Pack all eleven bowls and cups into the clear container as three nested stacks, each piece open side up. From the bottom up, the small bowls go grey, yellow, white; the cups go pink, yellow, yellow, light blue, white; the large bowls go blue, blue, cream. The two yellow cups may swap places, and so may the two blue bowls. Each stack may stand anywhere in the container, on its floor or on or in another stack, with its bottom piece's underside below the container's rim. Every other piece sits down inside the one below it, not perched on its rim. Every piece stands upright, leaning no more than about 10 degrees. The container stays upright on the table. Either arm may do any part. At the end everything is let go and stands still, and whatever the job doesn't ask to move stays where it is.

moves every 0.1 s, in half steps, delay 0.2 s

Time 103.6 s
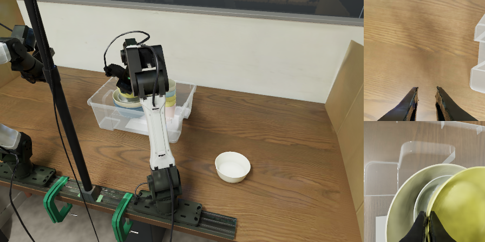C538 R441650488458584535529476592005 L378628475506578562600499491020

R505554488492500498496
R505548486492500498496
R505542488492500498496
R505538488492500498496
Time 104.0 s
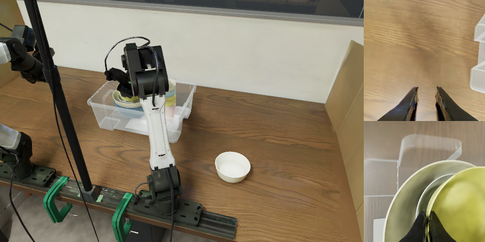C538 R441653488458584535529476592005 L378628475506578562600499491020

R505536488492500498496
R505536488492500498496
R505536488492500498496
R505534488492500498496
R505534488492500498496
R505530490494500498496
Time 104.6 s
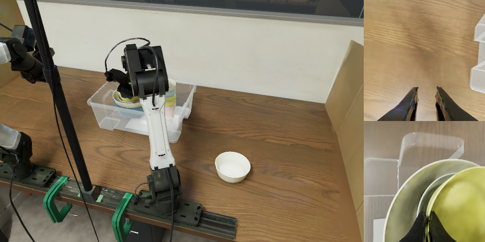C538 R441654487458584535529476593005 L378628475506578562600499491020

R505524490
R504522492
R502520492
R502520494
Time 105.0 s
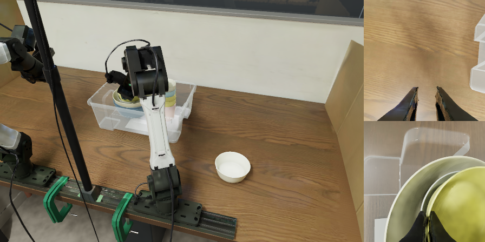C538 R441655487458584534529477593005 L378628475506578562600499491020

R504520494
R502520494
R502520492
R502520494
R502520494
R502520492
R502520492
R502520492
R502520492
R502520494
R502516494
R502512496
R502510498
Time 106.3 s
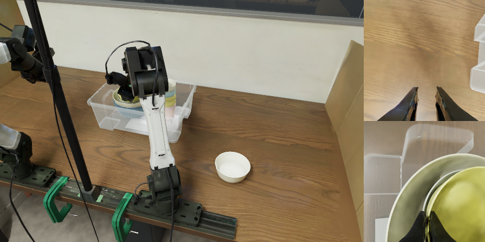C538 R441657486458585533529478593005 L378628475506578562600499491020

R502508498
R502508498
R500480506504502502517
R497452514512502505517
R500436508512502505511
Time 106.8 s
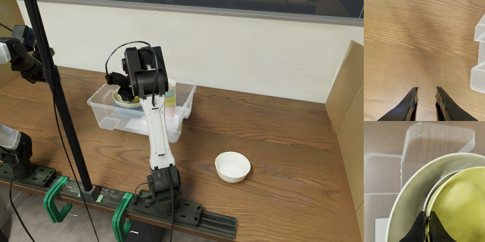C538 R441657486458585533529478593009 L378628475506578562600499491020

R504422500512502503500
R519384481510506503500
R532344468514512505500
R565336450518528505500
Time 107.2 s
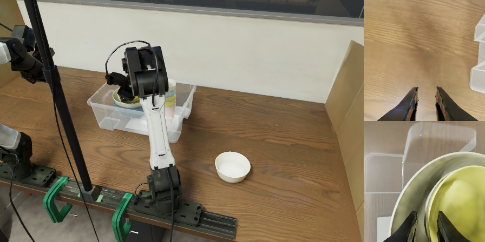C538 R442655483459586530529480594020 L378628475506578562600499491020

R594354433516544505500
R629414407504562502500
R650466400494576500500
R656500397490588497500
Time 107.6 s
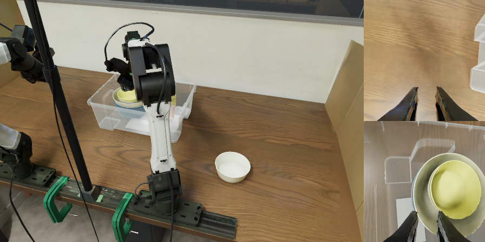C538 R451633472461582542541475588020 L378628475506578562600499491020

R658508399492594498500
R660506401496604498500
R664504405500612498500
R661510409502616498500
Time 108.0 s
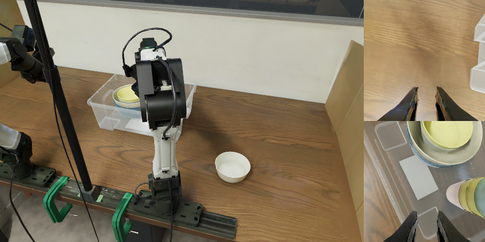C538 R474636454481585549573479565020 L378628475506578562600499491020

R661516411502620496500
R659526413502622496500
R655530414502624496500
R653538414502624496500
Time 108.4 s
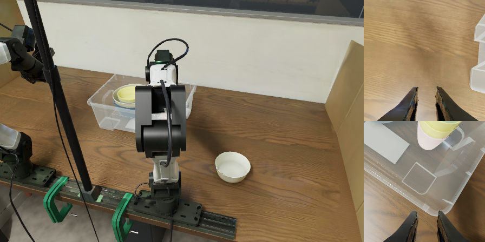C538 R496639439509586550596480517020 L378628475506578562600499491020

R651544416504622494500
R647556418504618492500
R642562424505612490500
R622564435502592492500
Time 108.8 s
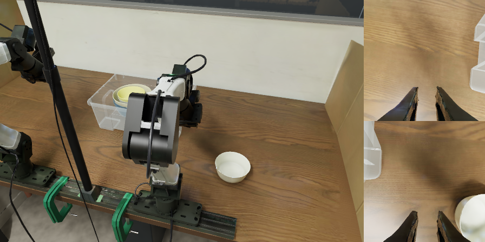C538 R518649428535587535589480460020 L378628475506578562600499491020

R600560439500574494500
R571542454500550492500
R550530463498536492500
R532514472498522494500
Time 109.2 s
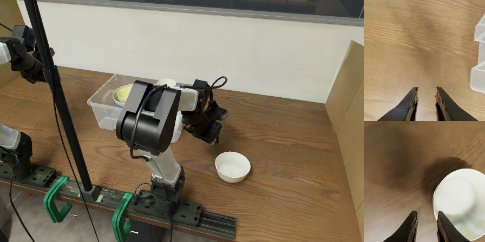C538 R533660421547586519567480428020 L378628475506578562600499491020

R523504477498516494500
R519496481498512492500
R517496483498512494500
R517496483498510494500
